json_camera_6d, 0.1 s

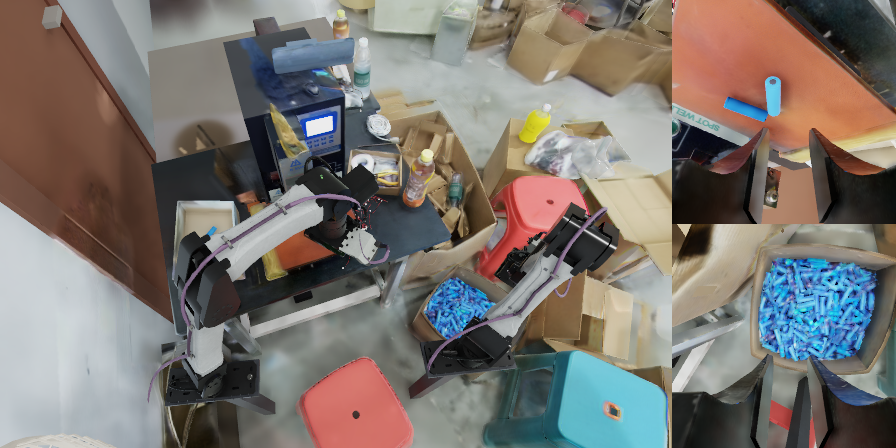R 519 156 1081, 25 -6 97, 81 55 -18, 28. L -36 18 835, 1 34 94, -52 80 -29, 32. Camera 887, -2 -53 -85
{"right": {"position": [0.519, 0.156, 1.081], "rotation": [0.526, -0.830, -0.186, 0.813, 0.555, -0.178], "gripper": 0.028}, "left": {"position": [-0.036, 0.018, 0.835], "rotation": [0.853, 0.486, -0.190, -0.522, 0.803, -0.288], "gripper": 0.032}}

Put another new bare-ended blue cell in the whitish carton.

{"right": {"position": [0.519, 0.156, 1.081], "rotation": [0.526, -0.830, -0.186, 0.813, 0.555, -0.178], "gripper": 0.028}, "left": {"position": [-0.032, 0.009, 0.837], "rotation": [0.833, 0.531, -0.158, -0.553, 0.781, -0.289], "gripper": 0.032}}
